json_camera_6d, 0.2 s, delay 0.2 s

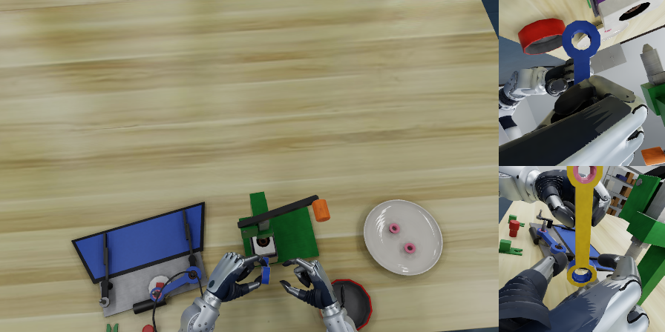R 75 228 867, -98 -17 14, 18 -98 8, 28, tips 12 74 136, 13 115 135, -1 78 86, -15 79 84, -29 84 78. L 29 217 844, 96 6 28, 4 -100 8, 16, tips -4 85 130, -7 114 131, 4 82 83, 18 84 81, 32 88 73. Camera 1030, -2 -43 -90
{"right": {"position": [0.075, 0.228, 0.867], "rotation": [-0.122, -0.099, -0.988, 0.183, -0.980, 0.075], "gripper": 0.028, "thumb": [0.012, 0.074, 0.136], "index": [0.013, 0.115, 0.135], "middle": [-0.001, 0.078, 0.086], "ring": [-0.015, 0.079, 0.084], "little": [-0.029, 0.084, 0.078]}, "left": {"position": [0.029, 0.217, 0.844], "rotation": [-0.280, 0.069, 0.958, 0.043, -0.996, 0.084], "gripper": 0.016, "thumb": [-0.004, 0.085, 0.130], "index": [-0.007, 0.114, 0.131], "middle": [0.004, 0.082, 0.083], "ring": [0.018, 0.084, 0.081], "little": [0.032, 0.088, 0.073]}}

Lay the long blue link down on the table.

{"right": {"position": [0.075, 0.228, 0.867], "rotation": [-0.121, -0.100, -0.988, 0.184, -0.980, 0.077], "gripper": 0.032, "thumb": [0.012, 0.074, 0.136], "index": [0.013, 0.114, 0.135], "middle": [-0.001, 0.078, 0.086], "ring": [-0.015, 0.079, 0.084], "little": [-0.029, 0.084, 0.078]}, "left": {"position": [0.032, 0.220, 0.842], "rotation": [-0.270, 0.065, 0.961, 0.048, -0.996, 0.081], "gripper": 0.000, "thumb": [-0.004, 0.084, 0.130], "index": [-0.007, 0.114, 0.131], "middle": [0.004, 0.082, 0.083], "ring": [0.018, 0.084, 0.081], "little": [0.032, 0.088, 0.073]}}
